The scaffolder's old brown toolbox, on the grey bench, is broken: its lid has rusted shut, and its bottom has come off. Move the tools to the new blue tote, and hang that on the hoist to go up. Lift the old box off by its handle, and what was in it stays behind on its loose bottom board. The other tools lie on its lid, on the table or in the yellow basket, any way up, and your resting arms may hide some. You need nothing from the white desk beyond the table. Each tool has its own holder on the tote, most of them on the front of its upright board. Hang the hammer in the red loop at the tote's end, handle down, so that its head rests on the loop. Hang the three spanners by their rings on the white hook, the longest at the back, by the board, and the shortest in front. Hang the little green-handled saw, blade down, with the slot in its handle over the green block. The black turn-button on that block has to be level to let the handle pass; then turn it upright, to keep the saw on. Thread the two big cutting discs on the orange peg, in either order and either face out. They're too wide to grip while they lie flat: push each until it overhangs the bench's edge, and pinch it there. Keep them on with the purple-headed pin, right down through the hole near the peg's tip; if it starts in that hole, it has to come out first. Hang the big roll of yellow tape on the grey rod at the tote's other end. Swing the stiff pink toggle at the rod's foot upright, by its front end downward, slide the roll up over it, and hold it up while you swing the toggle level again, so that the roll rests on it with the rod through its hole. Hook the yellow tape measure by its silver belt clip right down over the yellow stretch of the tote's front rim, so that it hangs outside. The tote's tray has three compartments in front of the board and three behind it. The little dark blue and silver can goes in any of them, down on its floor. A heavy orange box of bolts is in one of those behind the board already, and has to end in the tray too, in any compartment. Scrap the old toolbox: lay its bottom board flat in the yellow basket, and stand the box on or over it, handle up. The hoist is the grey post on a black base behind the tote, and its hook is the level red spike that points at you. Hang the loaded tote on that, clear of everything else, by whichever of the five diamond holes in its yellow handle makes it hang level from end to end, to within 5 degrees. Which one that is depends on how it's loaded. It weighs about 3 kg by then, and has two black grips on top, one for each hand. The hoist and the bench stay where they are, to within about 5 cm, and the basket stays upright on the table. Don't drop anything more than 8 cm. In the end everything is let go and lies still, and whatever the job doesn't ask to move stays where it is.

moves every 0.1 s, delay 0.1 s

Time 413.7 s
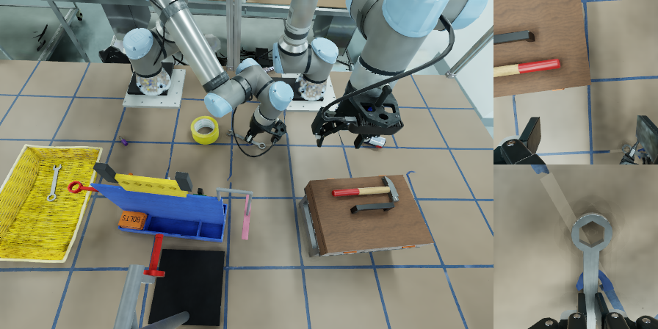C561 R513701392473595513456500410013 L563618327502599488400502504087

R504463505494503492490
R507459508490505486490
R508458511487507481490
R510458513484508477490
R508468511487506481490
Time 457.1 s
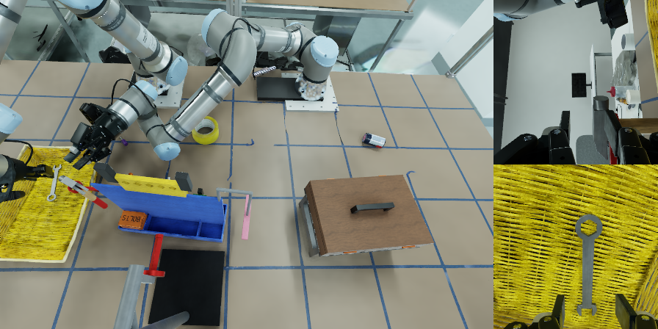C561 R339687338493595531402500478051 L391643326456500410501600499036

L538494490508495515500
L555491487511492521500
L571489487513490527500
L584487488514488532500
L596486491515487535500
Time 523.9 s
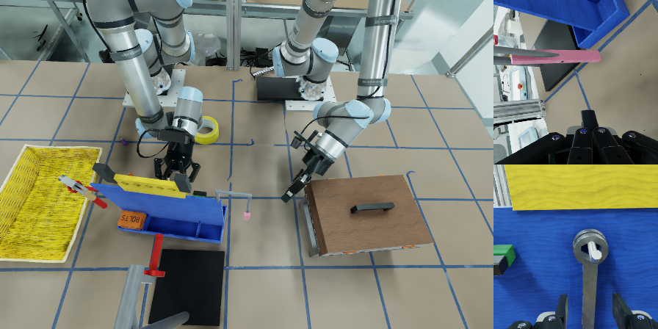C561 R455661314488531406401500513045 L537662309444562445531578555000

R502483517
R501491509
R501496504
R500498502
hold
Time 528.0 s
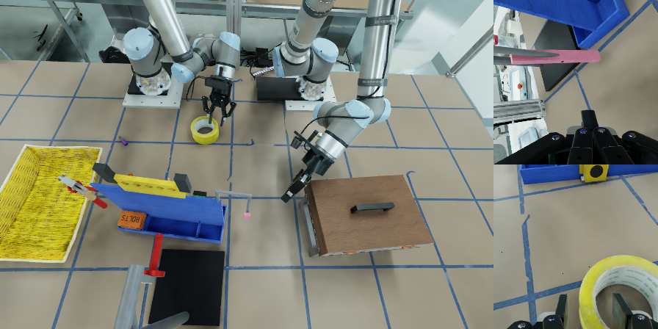C561 R480688399483570431403501525045 L537662309444562445531578555000

R498511495
R498510495
R498510495
R498509495
R499507496
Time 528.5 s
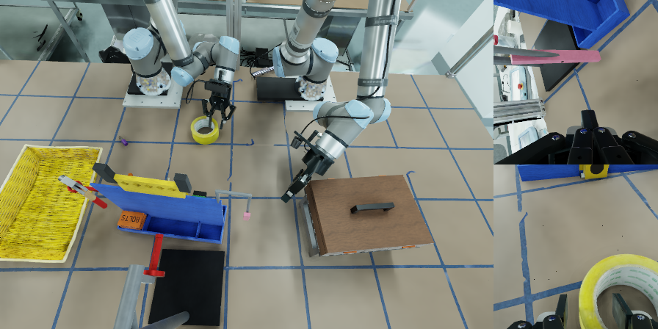C561 R480691397483570431403501525045 L537662309444562445531578555000

R499506497
R499506497
R499506497
R499506497
R499506497
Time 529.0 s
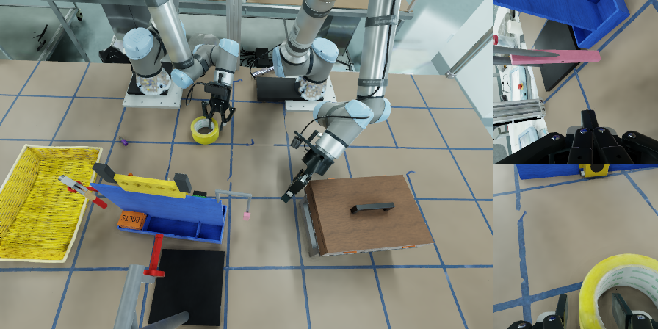C561 R480692396483570431403501525045 L537662309444562445531578555000

R499505497
R499505497
R499505497
R499505498
R499505498
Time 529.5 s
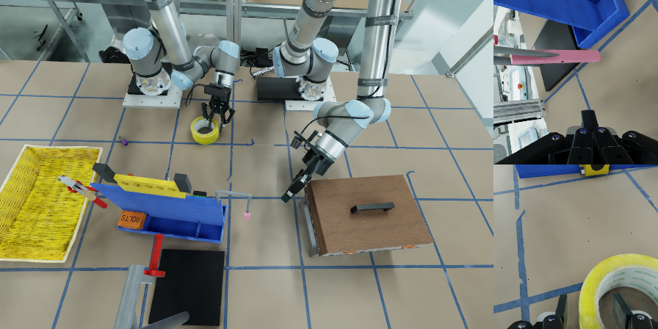C561 R479693395483570431403501525045 L537662309444562445531578555000

R499505498
R499504498
R499504497
R499504497
R499504498
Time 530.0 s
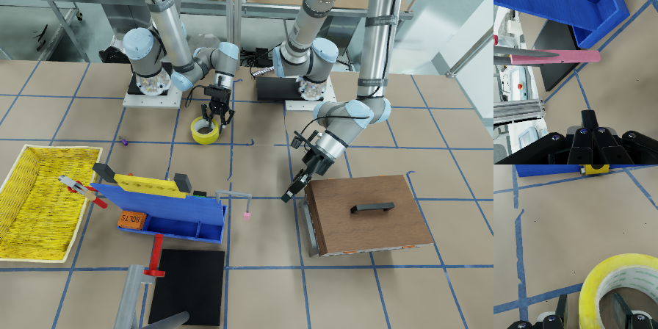C561 R479694395483570431403501525045 L537662309444562445531578555000

R499503499
R499503499
R500502499501500501460
R500501499501500501460
R500501500501500501460
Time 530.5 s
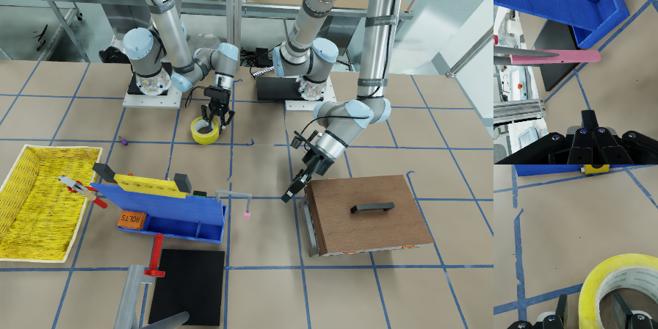C561 R479695395483571431403500525045 L537662309444562445531578555000

hold
R500500499500500500467
R500500499500500500478
R500500499500500500478
R500500499500500500478
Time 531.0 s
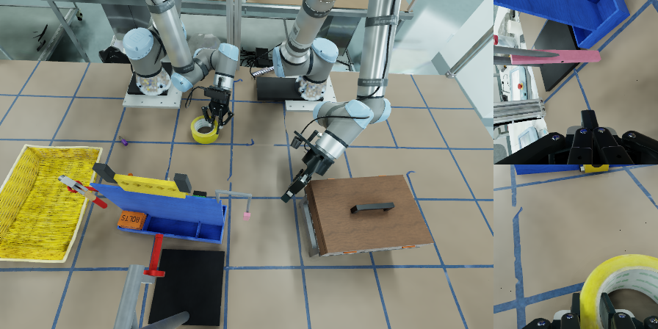C561 R479695395482571432403499525022 L537662309444562445531578555000

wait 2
R500497500
R500494500
R500484500
R501475499
R498466493500497500490
R496460487501494500490
R489456473502487502490
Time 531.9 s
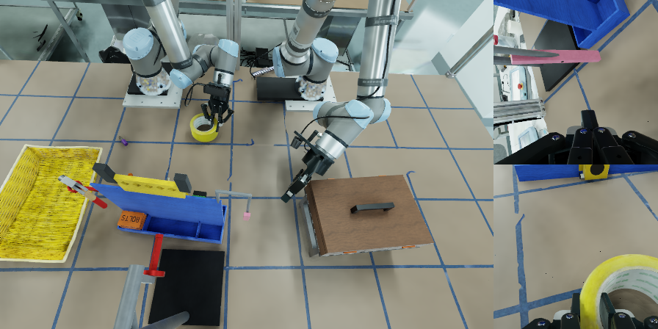C561 R479690394483571432403499524022 L537662309444562445531578555000

R483455462504481503490
R485465467503483503490
R489475476502487502490
R493485486501492501490
R497492493500496500490
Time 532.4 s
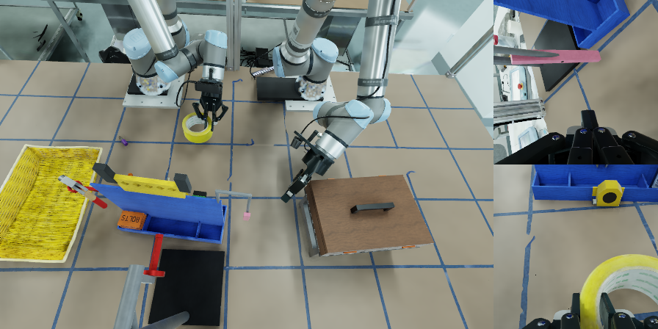C561 R475679386491573432401497509022 L537662309444562445531578555000

R498496497
R499498498
hold
hold
R507501494501498500490
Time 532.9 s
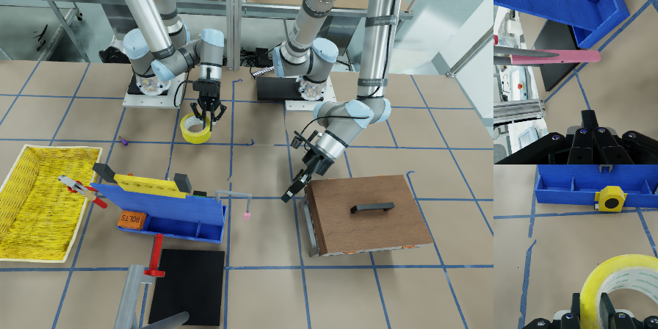C561 R474677384493573432400497507022 L537662309444562445531578555000

R527504478502493500490
R554508454504485499490
R583513425505477498490
R605517399505468497490
R587514414503473497490
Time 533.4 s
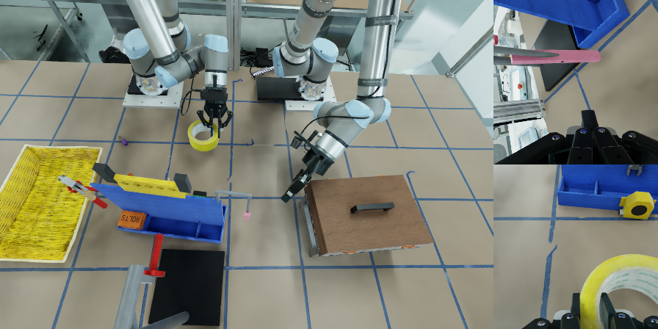C561 R485679375500575434400497496022 L537662309444562445531578555000

R591516402501469497490
R589518395497467496490
R569514416497473497490
R567515413495472497490
R557515420494474497490
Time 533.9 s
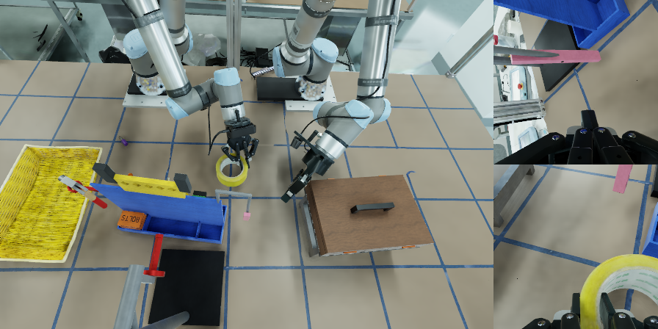C561 R512684345524575438406501465022 L537662309444562445531578555000

R545513433494479498490
R531509452495485498490
R519506470497491499490
R510504484498495499490
R505502492
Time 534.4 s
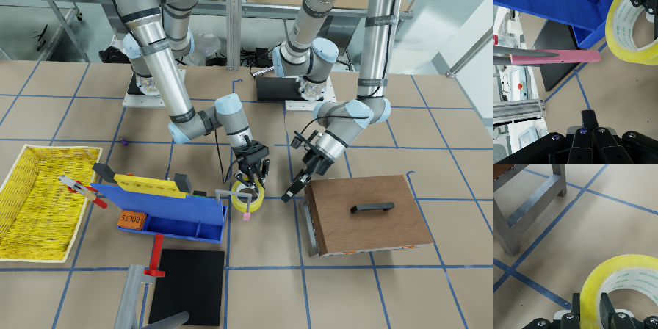C561 R524687327537571440415500447022 L537662309444562445531578555000

R502501496
R501501498
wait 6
R500503499
R500507497
R500512494
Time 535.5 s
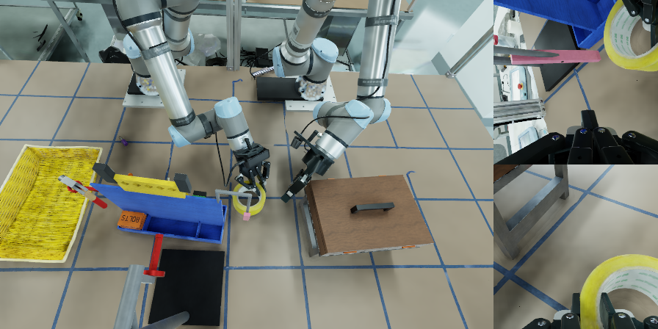C561 R525688326539571441416500446022 L537662309444562445531578555000

R500516492
R500518490
R500514486
R499510482
R499506483
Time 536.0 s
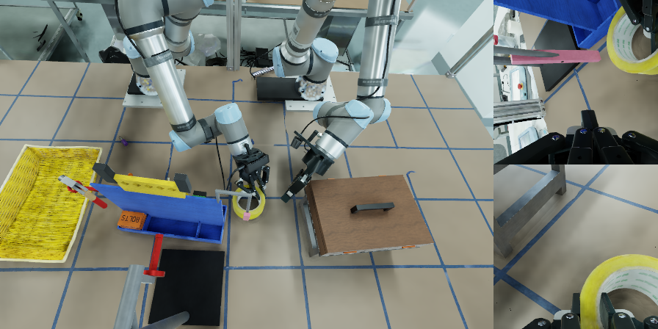C561 R525692323539571441416500446022 L537662309444562445531578555000

R498503482
R498502481
R498501483
R498501481
R498501480
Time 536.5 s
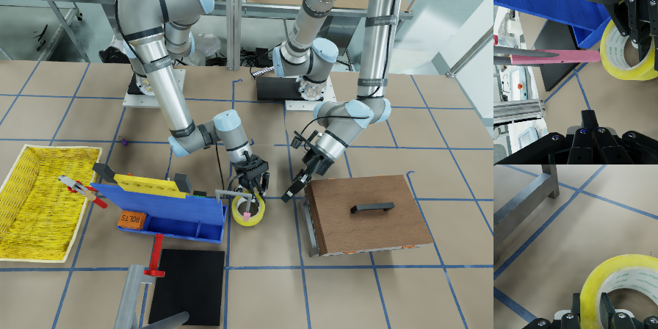C561 R524693318539570440416500446022 L537662309444562445531578555000

R498501482
R498500481
R497500480
R498500482
R498500483
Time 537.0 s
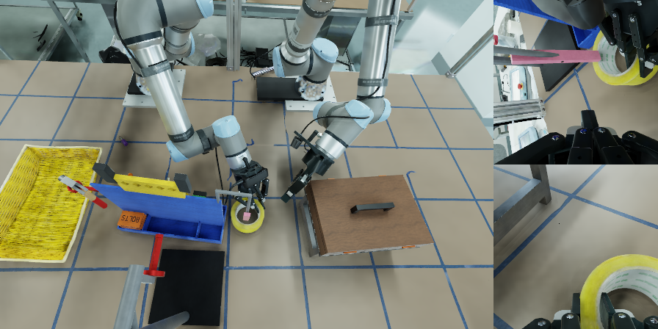C561 R524693312539570440416500446022 L537662309444562445531578555000

R498500484
R498500488
R499501492
R499492495
R499483497
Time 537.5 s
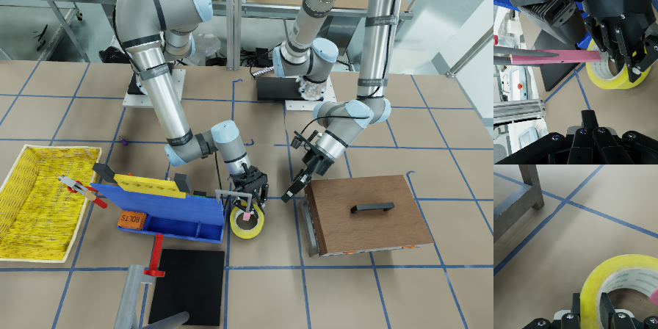C561 R523693308539570440416500446022 L537662309444562445531578555000

R499473498
R500463498
R500459498
R500457498
R500453497
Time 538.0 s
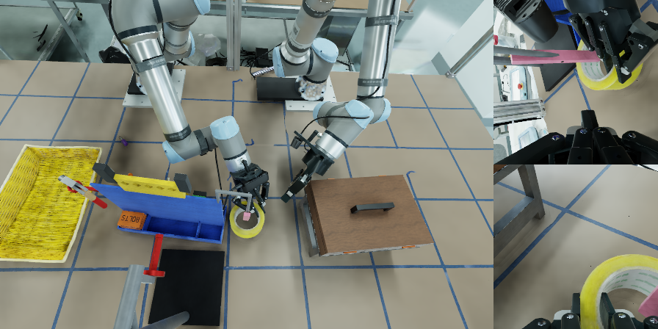C561 R523686307538571441416500446022 L537662309444562445531578555000

R499449497
R499444495
R498441494
R498438494
R498437494
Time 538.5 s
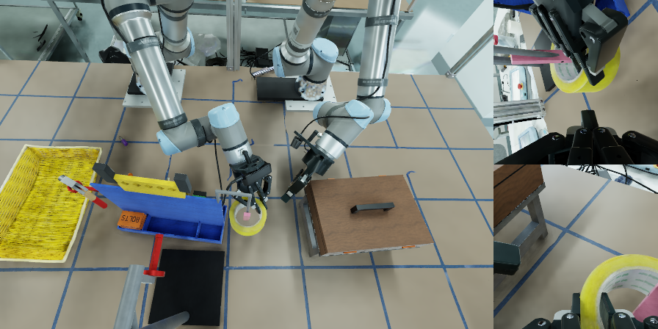C561 R523671306538571441416500446022 L537662309444562445531578555000

R498436495
R498435496
R498435497
R499435498
R499435499
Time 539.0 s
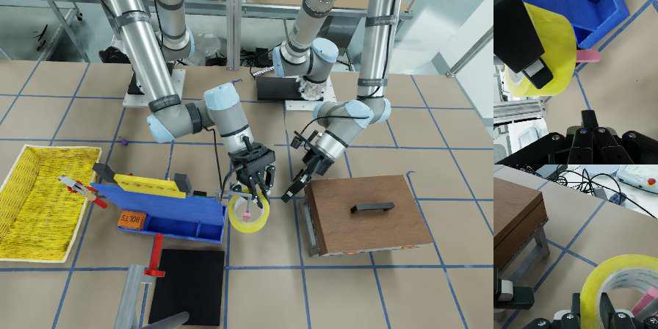C561 R522653304538571441416500446022 L537662309444562445531578555000

R499435500
R499449501
R499464501
R500478501
R500488501
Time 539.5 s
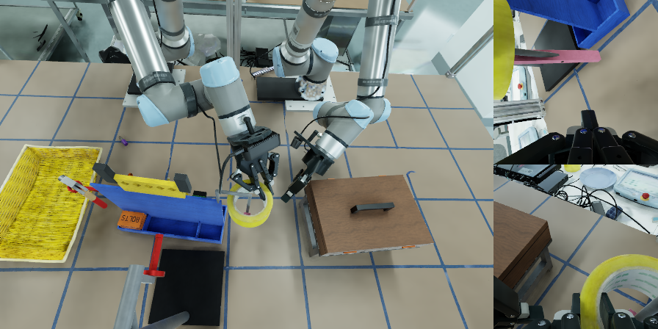C561 R522637304538571441416500446022 L537662309444562445531578555000

R500493501
R500495501
R500496501
R500497501
R500497501
